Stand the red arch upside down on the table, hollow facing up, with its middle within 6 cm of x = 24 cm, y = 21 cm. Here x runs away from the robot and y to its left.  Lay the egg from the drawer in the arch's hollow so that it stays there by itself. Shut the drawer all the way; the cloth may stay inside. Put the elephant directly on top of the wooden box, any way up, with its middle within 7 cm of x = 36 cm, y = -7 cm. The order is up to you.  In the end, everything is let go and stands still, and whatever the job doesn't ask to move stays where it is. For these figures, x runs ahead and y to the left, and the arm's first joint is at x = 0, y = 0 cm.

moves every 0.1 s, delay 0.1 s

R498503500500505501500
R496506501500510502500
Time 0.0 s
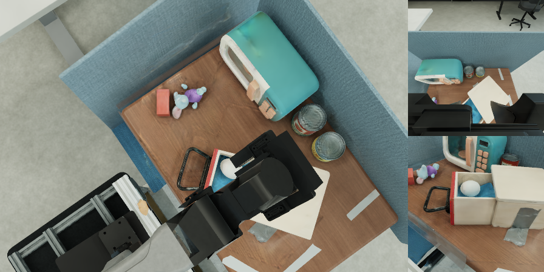C583 R536700259561568540555500416074

R488514508500512505500
R480521516499511507500
R473528520498511509500
R471536520497511511500
R479536509495510511500
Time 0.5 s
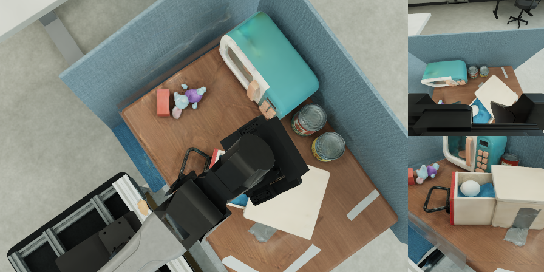C583 R529700268563568538549504413074

R479542507493511512500
R475545508493510513500
R477541504492508511500
R473543506492508512500
R473544507491509513500
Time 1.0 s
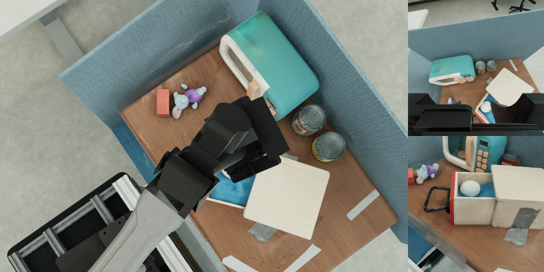C583 R522706276560572535543509410074

R477540503491508511500
R473542505491507512500
R472541505491509512500
R477536501491507510500
R474538504491507511500
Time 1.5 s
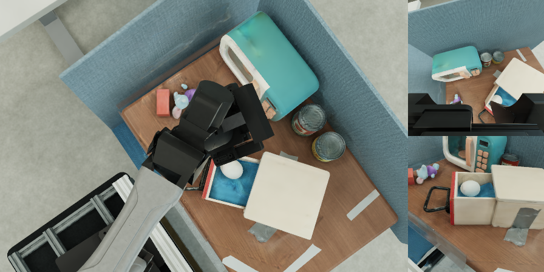C583 R513715284553578532538511408074

R473537506492508510500
R478532503492507508500
R475533506492507509500
R475533508493508509500
R481527504493507507500
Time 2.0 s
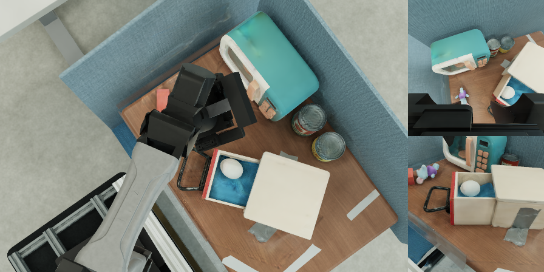C583 R505723290548583527532512406074

R477528509493506508500
R476527511494507508500
R479524509494506507500
R477527508493505507500
R479526505493505507500
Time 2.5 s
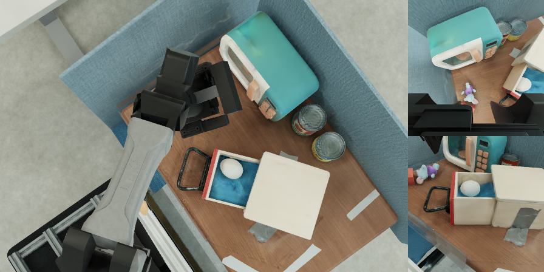C583 R498729296543587525528513405074

R480524506494504507500
R481523504493504506500
R483521502494503506500
R485520501494502505500
R486519498493502505500
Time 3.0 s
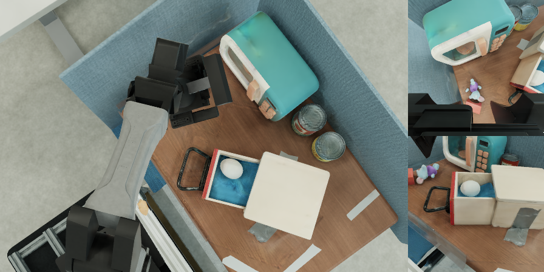C583 R493734301540589522525513404074

R487518498494501505500
R487518498494501505500
R486518497493501505500
R486518498493501505500
R488517496494501504500
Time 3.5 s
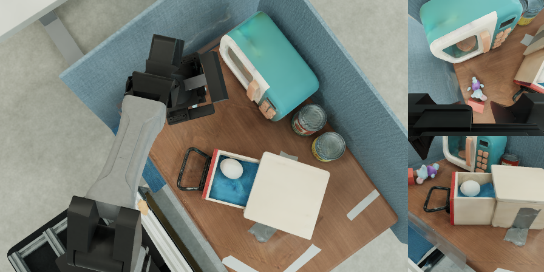C583 R491736304539590522524513404074

R490515493494501504500
R492514491493501503500
R492514491493500503500
R493514491493500503500
R493514491493500503500
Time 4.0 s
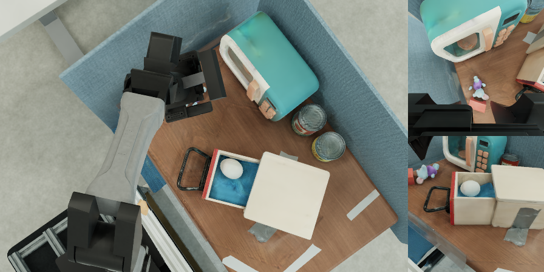C583 R490737304538590522523513404074

R493512491494500503500
R495508493496500502500
R497503496
R499502497
R500502498
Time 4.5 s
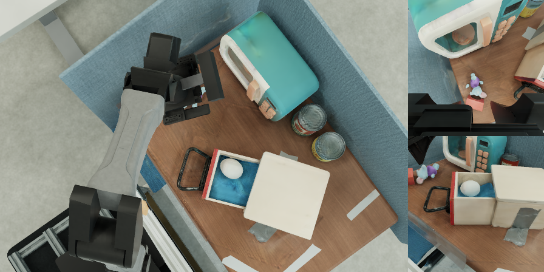C583 R488739303536592517523509403074

hold
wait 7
R496504505501495504500
R492507510502489507500
R499518513501489508500
R508527516501490508500
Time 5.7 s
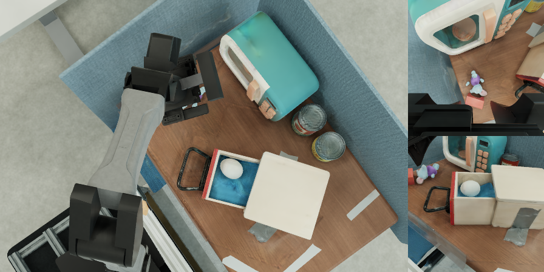C583 R486742303530594518527510404074

R515531515501494505500
R517529515503496503500
R511524511503497501500
R506523505501497501500
R504516503
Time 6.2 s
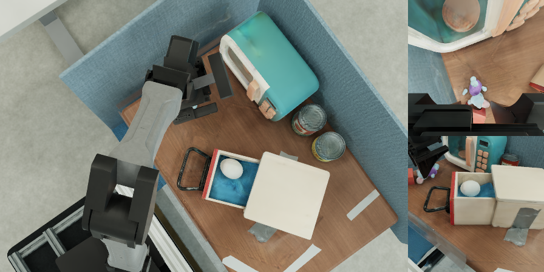C583 R489753304524596515529508405074

R505510503
R506503505503498499493
R506500507503498498493
R506500506503498498487
R506500506503498498487
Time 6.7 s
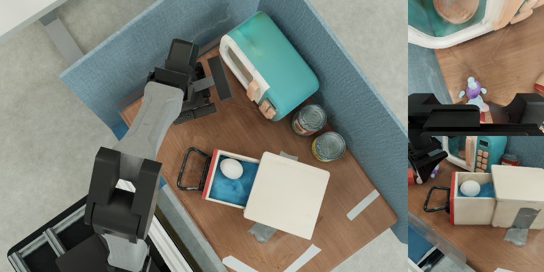C583 R489757303522597514529507405063

R506500506503498499487
R505499505502499499487
R504499503501499499487
R502499502501499499487
R501500502500500500493
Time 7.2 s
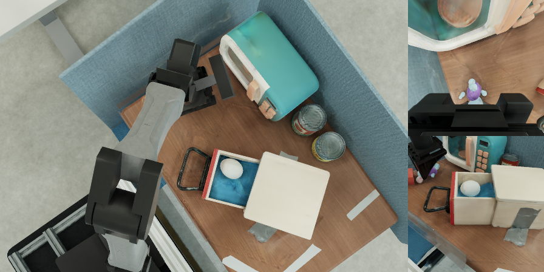C583 R490757305523596516531508405033

R500500501500500500487
R500500500500500500487
R500499500500500500487
R500499500500500500487
R500499500500500500493
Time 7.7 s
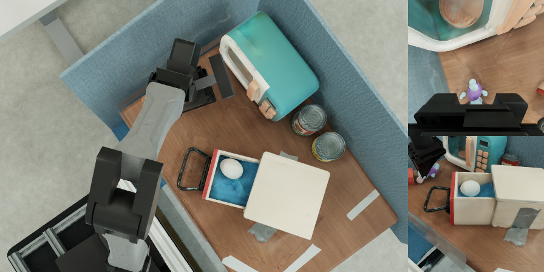C583 R490757305523596516531509405024

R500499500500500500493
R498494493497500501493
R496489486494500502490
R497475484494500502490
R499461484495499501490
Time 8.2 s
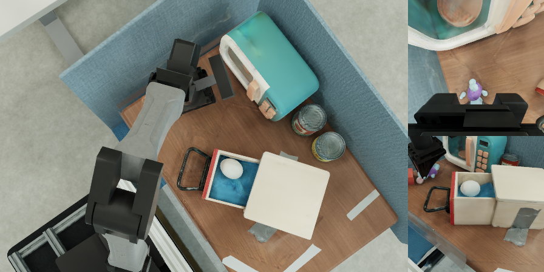C583 R490757303523596514531507405024

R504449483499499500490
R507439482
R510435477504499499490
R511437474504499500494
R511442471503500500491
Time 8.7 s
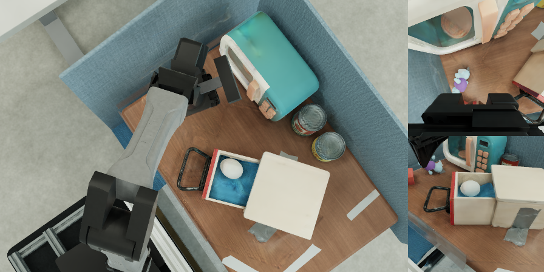C583 R493740297523596514531507405003

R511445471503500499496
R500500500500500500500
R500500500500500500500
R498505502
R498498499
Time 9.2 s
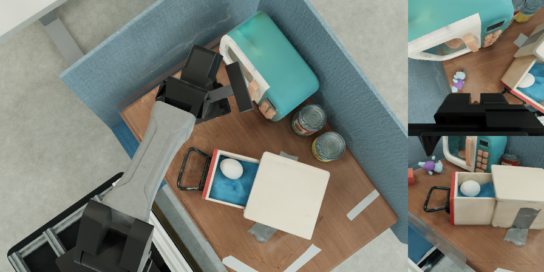C583 R497734293523596515529507405000

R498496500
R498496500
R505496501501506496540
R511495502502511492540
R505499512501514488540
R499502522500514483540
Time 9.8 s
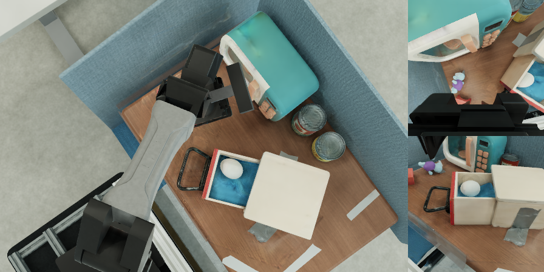C583 R498735293527595513525506403047

R492505531499512482526
R491505535500511483515
R497502530501511485500
R503498518502510488500
R504496513501509490500
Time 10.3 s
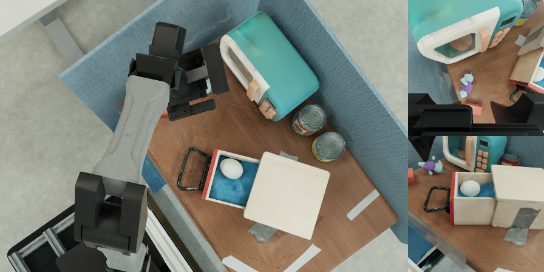C583 R492739304541591509520501402074

R503497510500507492500
R500498512500505493500
R498499509499504494500
R498498506499504495500
R498498506499504495500
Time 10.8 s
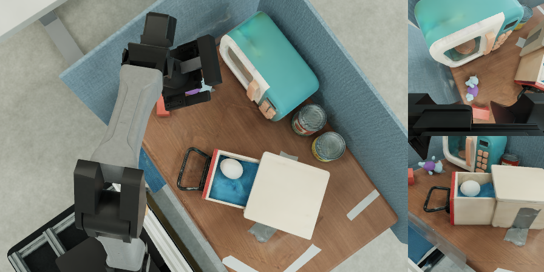C583 R492739309548587508516501401074

R498498506499503495500
R498498506499503495500
R499498503498503496500
R500497500498503496500
R501496498499503497500
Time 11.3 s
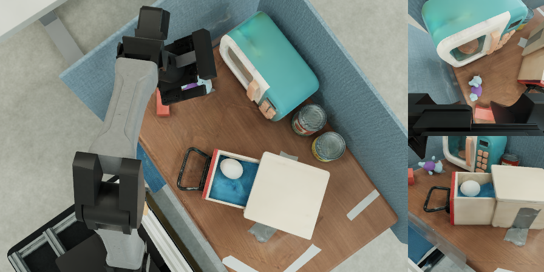C583 R491740312550586508515500401074

R501496497499502497500
R500496498499502497500
R500496498499502497500
R500497498
R500498499
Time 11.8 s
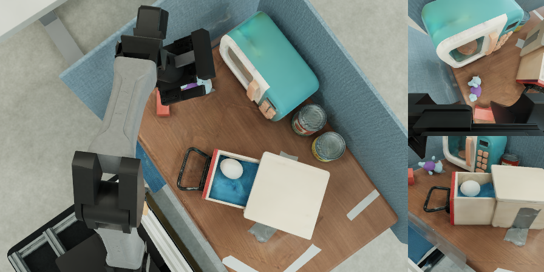C583 R491739311552585507514499401074

hold
hold
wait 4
R502504508502499501500
R505507514505498500500
R510517514504498500500
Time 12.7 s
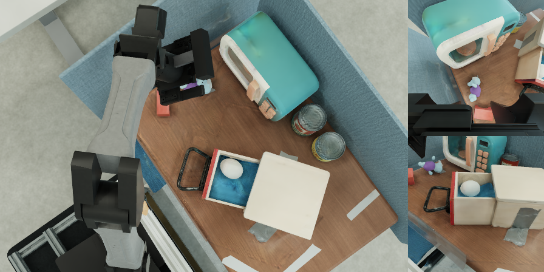C583 R492739311553584506513499401074

R515525512504499500500
R516533507
R518538501500499501500
R514538495497499502500
R509534493497499502500
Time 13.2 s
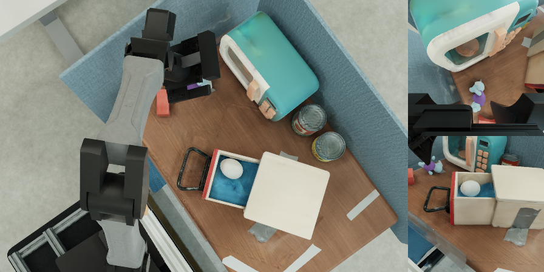C583 R496749314554584506511500401074

R504525495498498502500
R502517496499498502500
R502511499500498502493
R502509498500498502493
R502509497500498502487
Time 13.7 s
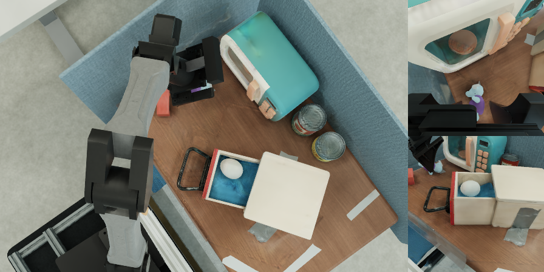C583 R497753313554584504511498401067

R501509497500498502487
R501509497499498502487
R501509496499498502487
R501507497499499502487
R500505498500499502487
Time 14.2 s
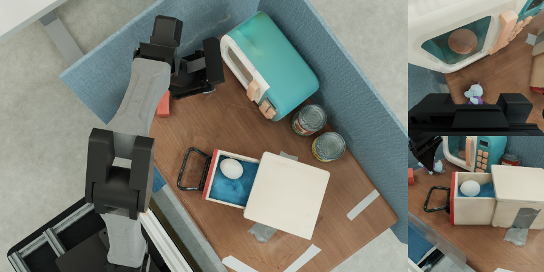C583 R498755312553585504512498401036

R499502500500499501493
R499501501500499500487
R499501500500500500487
R499501500500500500487
R499500499500500500487
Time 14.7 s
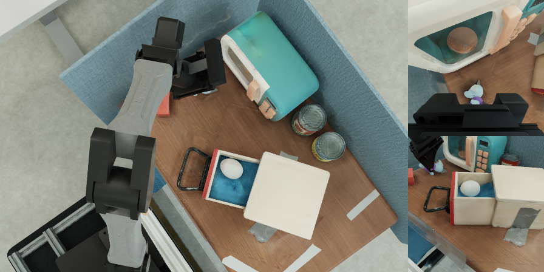C583 R498755312552585505513498401025

R499500499500500500493
R499500499500500500493
R498495492497500501493
R496490485494500501490
R497476484494500501490
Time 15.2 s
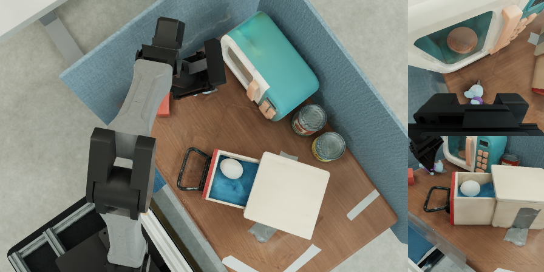C583 R498755312552585505513498401024

R498462483495499501490
R502448479497499501490
R507436481
R513429480505499499490
R517429477505500498487
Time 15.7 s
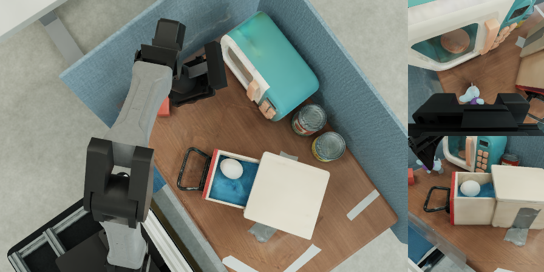C583 R498748305550586500514492401026

R517433474505500498487
R515440470503501498493
R509457477502500499493
R504471484500499500493
R500481491500499500487
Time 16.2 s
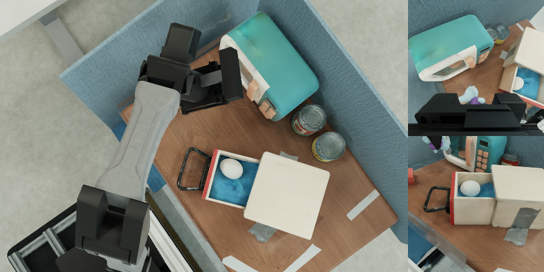C583 R504730299552585505512498401022

R498485494500499500488
R499484495500500499488
R500484495501500499489
R500484497501500499493
R501485500503500499493
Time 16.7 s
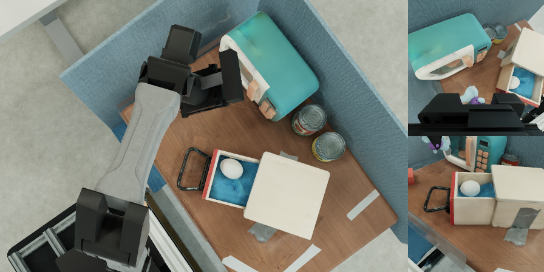C583 R503729296551586503513495401019

R502487502503500499493
R502493502
R501498501
hold
R501502500
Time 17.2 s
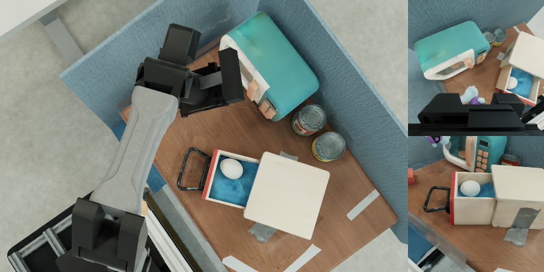C583 R504725297552585505513498401019

R501502500
R501502500
R500502500
hold
R500502501
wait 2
R505501501500495499490
R509500501501490499490
R519500492501488499490
R526500482502487500490
R529500474502487500490
R530499473503486499490
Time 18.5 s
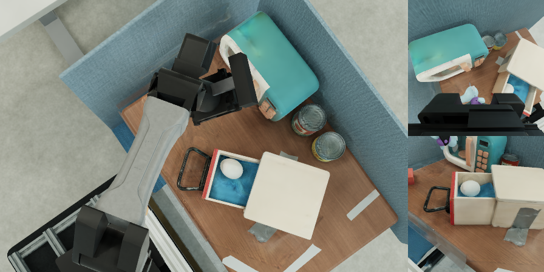C583 R510726291551586508521496402019

R518499486503488499490
R518501488503487499490
R521502486503487499490
R515503488502489500490
R520501482502490499490
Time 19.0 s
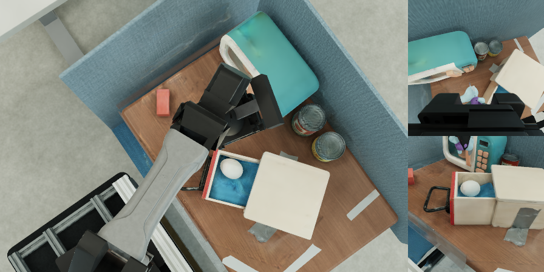C583 R521725280548587513532497405019

R522501482503488499490
R515502487503489499490
R519502483502489499490
R521502482502488499490
R515503488502489499490
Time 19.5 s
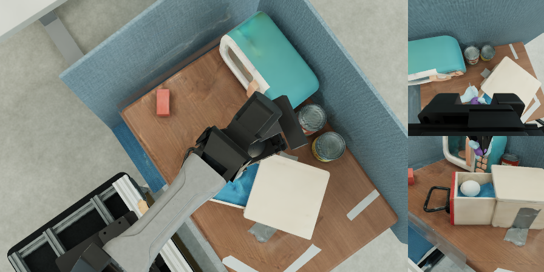C583 R529725271546587519540498409019

R519503482502490498490
R521502481502489498490
R515502487503490498490
R520502483503493498490
R522503481503493498490
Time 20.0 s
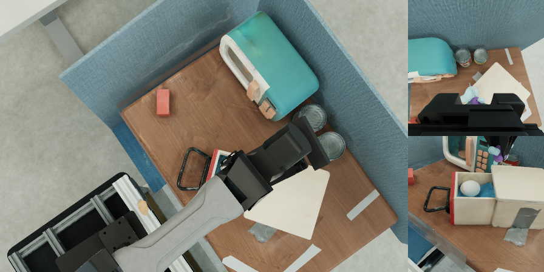C583 R537725262545587521545498411019

R518504485502494498490
R520505484502496498490
R519506488502497498490
R519507490502498498490
R519508490
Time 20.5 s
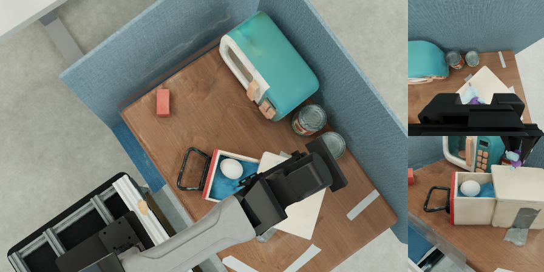C583 R545724253546586524547499411019

R516508495
R513511498501499500490
R511511500
R511510500
R510510499501500499490
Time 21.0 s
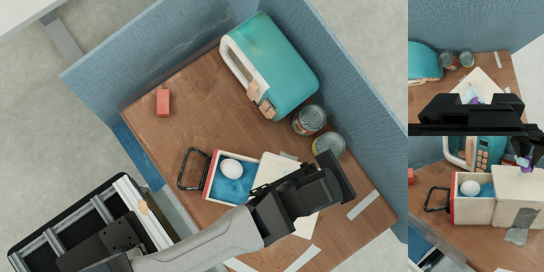C583 R548726250546586523546499411019

R510512498
R509514498500500501490
R507515499
R505513501500499501539
R504510503501499500539
